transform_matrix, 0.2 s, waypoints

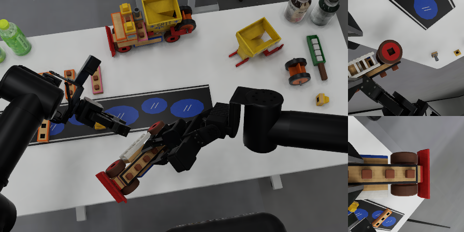R 349 74 182, -7 76 -65, 77 46 45, 31. L 426 136 180, -43 -78 -46, -52 -21 83, 61. Camera 140 51 1113, 30 -5 -95, -16 -99 0
right matrix: -0.637 0.767 -0.074 0.349 0.465 0.459 0.757 0.074 0.615 0.448 -0.649 0.182; gripper: 0.031
left matrix: 0.743 -0.516 -0.426 0.426 -0.593 -0.213 -0.777 0.136 0.310 0.830 -0.464 0.180; gripper: 0.061

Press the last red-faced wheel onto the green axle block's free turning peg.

right matrix: -0.571 0.820 -0.045 0.364 0.545 0.420 0.726 0.043 0.614 0.390 -0.686 0.178; gripper: 0.000
left matrix: 0.742 -0.516 -0.428 0.432 -0.594 -0.210 -0.776 0.146 0.311 0.830 -0.463 0.187
